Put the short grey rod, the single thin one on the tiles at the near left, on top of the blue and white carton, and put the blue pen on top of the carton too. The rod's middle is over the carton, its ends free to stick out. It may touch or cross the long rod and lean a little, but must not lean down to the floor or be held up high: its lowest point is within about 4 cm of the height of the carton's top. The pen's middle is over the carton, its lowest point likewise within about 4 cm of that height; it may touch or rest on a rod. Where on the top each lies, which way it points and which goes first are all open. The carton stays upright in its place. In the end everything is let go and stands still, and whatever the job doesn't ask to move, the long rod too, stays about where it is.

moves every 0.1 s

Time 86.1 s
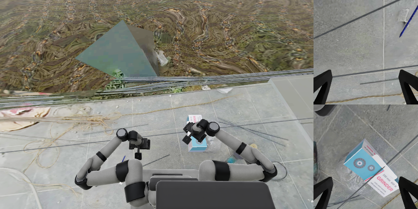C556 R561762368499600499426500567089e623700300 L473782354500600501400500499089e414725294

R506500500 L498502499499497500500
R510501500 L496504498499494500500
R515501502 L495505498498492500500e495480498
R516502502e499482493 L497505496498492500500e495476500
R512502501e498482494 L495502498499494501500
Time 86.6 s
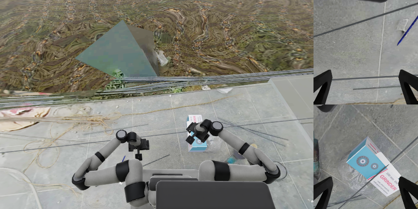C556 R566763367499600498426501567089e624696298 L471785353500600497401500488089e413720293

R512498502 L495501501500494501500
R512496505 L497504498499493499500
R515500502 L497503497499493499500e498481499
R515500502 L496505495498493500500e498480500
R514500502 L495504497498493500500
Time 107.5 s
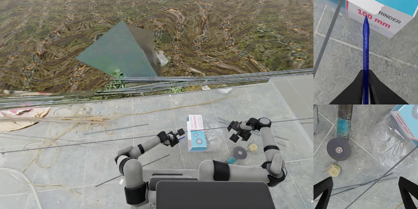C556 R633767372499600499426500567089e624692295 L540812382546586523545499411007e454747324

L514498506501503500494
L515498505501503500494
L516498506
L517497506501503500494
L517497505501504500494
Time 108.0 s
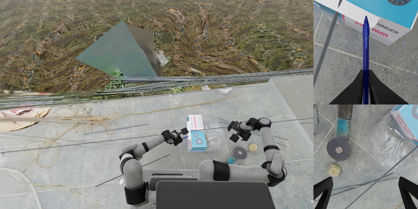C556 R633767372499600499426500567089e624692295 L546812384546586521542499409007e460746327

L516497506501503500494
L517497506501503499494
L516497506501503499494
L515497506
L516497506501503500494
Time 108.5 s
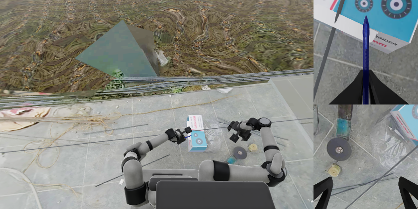C556 R633767372499600499426500567089e624692295 L553813386547586519539499408007e467745330

L518496505501503500494
L517496506502503500494
L517497505501503499494
L517498505501503499494
L517497506501503500494
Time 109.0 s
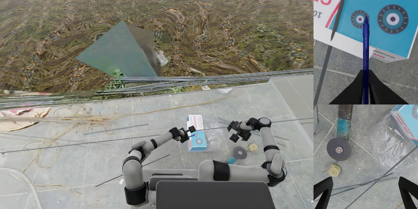C556 R633767372499600499426500567089e624692295 L560813388548586517536499407007e474744332

L516496506501503500494
L517496506502503500494
L516497505501503500494
L517498504501504499494
L517497506501503499494
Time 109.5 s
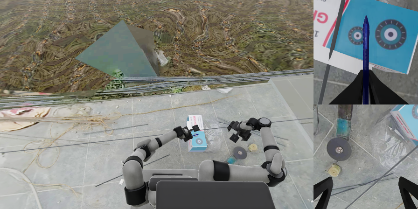C556 R633767372499600499426500567089e624692295 L567813390548586515532499405007e482741334

L516498506501503500494
L517497506501503500494
L517496506502503499494
L516495506502503499494
L510496504
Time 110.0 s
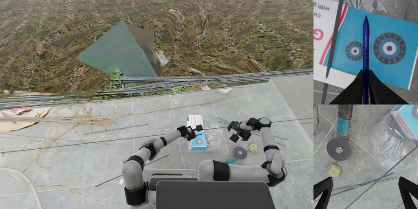C556 R633767372499600499426500567089e624692295 L574814392549586513528499404007e490739335

L508499504
L507503504501502500494
L507505503
L508503502
L508502503500502499494
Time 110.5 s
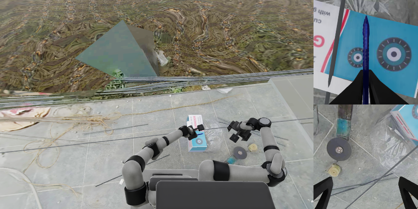C556 R633767372499600499426500567089e624692295 L576816394548586513526501403007e494737335

L507502502
L505503502
L506502501501502499494
L506501501
L505502501
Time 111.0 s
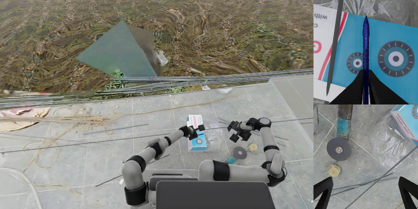C556 R633767372499600499426500567089e624692295 L578818395549586513524501403007e498736335

L505502501
L505502500500502500494
L505502501
L506501501
L507501500e506501498
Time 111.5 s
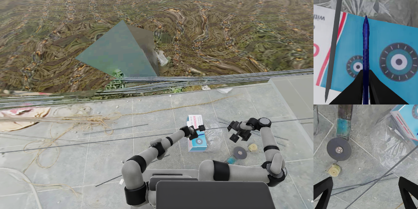C556 R633767372499600499426500567089e624692295 L579820395549587512523501403007e502735335

L506501500500502499494
L505503500
L504502501
L504499500
L505497499
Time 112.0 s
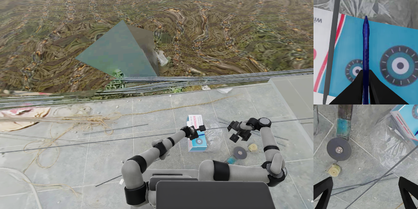C556 R633767372499600499426500567089e624692295 L580821395549587511522500403007e504735334

L503498500
L502498501
L503498500
hold
hold
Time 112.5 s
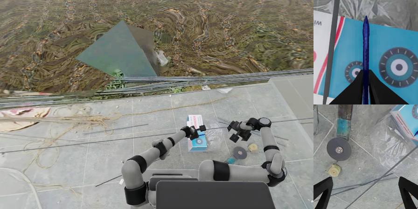C556 R633767372499600499426500567089e624692295 L581821395549586511522500402007e505735334

hold
L500502500
L500504500
L499504499
L500504499
L500504500
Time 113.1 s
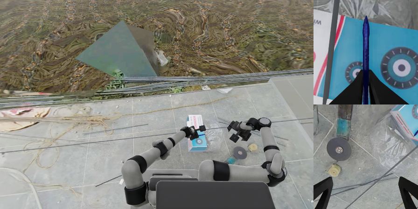C556 R633767372499600499426500567089e624692295 L581822396549586512522501402007e506735334

L500503499e498507498
L500504498e498508497
L500500500
L500500500
hold
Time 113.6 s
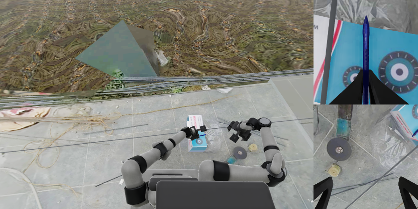C556 R633767372499600499426500567089e624692295 L582822395551586511521500402007e506736334

L498502500
L497502500500500501522
L498502500500500500522
L498501500500500500517
hold
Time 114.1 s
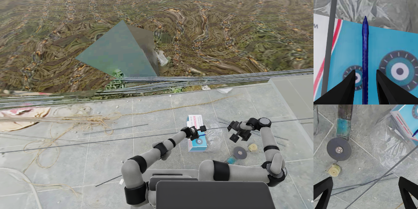C556 R633767372499600499426500567089e624692295 L582822395550586511521500402027e506736334

hold
hold
hold
L498482500
L497465500
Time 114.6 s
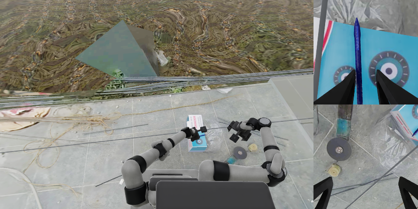C556 R633767372499600499426500567089e624692295 L583819392551585508520497402027e502737334

L480461501
L464466496
L463489493
L472504500500498503500
L486502499
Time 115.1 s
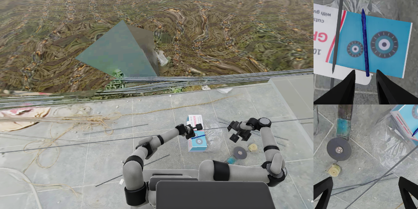C556 R633767372499600499426500567089e624692295 L571808391550586510521500402027e484738336

L493497497
L496496496
L494498498
L491501499
L493500499
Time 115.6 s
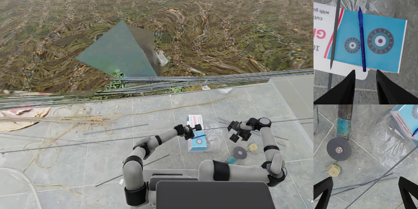C556 R633767372499600499426500567089e624692295 L569806389551585510520499402027e480738336

L495499498
L495499498
L494500498
L494500498
L495499499
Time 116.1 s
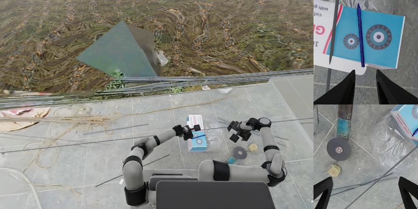C556 R633767372499600499426500567089e624692295 L567806388551585510520499402027e477739335

L495499499
L495499498
L495499498
L495499499
L496499499
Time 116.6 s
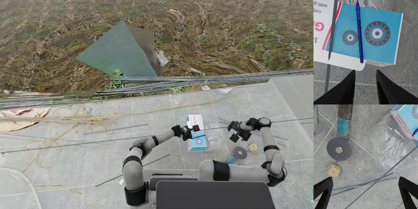C556 R633767372499600499426500567089e624692295 L565805387551585510521499402027e475739335

L497500500
hold
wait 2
L494500498
L489501496
L485503495500499501500
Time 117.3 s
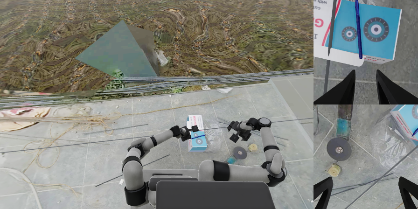C556 R633767372499600499426500567089e624692295 L563805386551585510521499402027e471739334

L484504495
L486503494500499500500
L485504494
L485504494
L491504495
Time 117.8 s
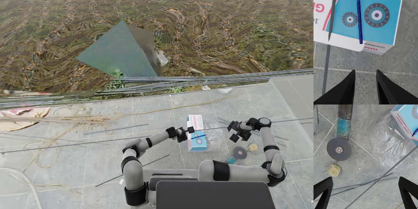C556 R633767372499600499426500567089e624692295 L555806384550586512522501402027e464739333

L492503496500499500505
L490502494500498500505
L486504492
L484505493
L485505493
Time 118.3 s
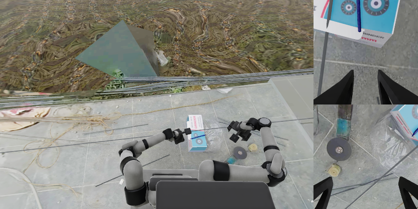C556 R633767372499600499426500567089e624692295 L550807382550586513523501403031e459740330

L487503494
L487504493
L487503493500499499500
L492502495
L492503496
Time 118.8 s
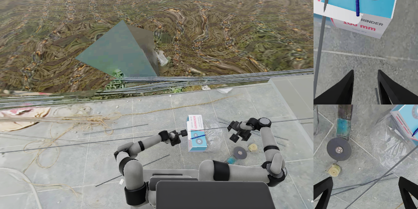C556 R633767372499600499426500567089e624692295 L543808379550586513524501403031e453740328

L491502495
L488503493500499500500
L486504493
L487503493
L487503494
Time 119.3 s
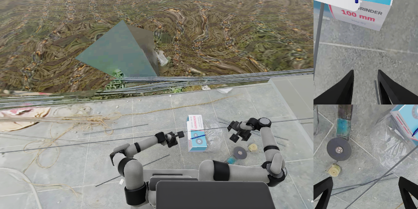C556 R633767372499600499426500567089e624692295 L537809376549586514525501403031e448739325

L488503493500499499500
L487503493
L492502495
L492502496500499500506
L491502494500499499506
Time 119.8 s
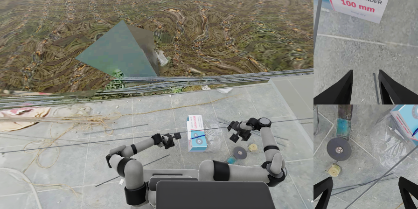C556 R633767372499600499426500567089e624692295 L531810374549586515527501404035e443738322

L488503493
L485504493
L488503493
L489502493500499500500
L488503493
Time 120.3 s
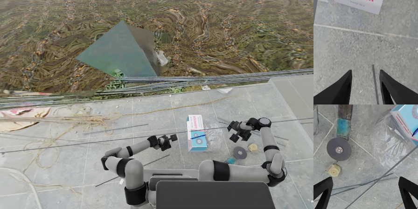C556 R633767372499600499426500567089e624692295 L525811371549586515528501404036e437736318

L487503493
L492502496
L492502495e493502492
L491501494500499499500e491501490
L487503494
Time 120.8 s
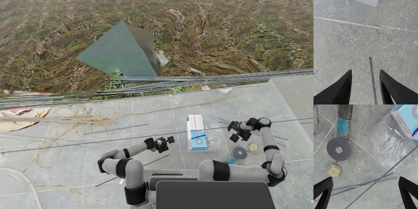C556 R633767372499600499426500567089e624692295 L519812368549586515528501404036e433735315

L485503496
L487502495
L488502494500499499500
L487502494
L488502494
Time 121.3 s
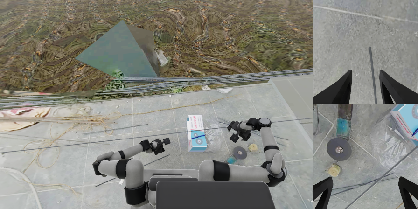C556 R633767372499600499426500567089e624692295 L512813365549586516530501404036e429732311

L492501497
L492501496500499499506
L491501494500499499506
L487503494
L487503494
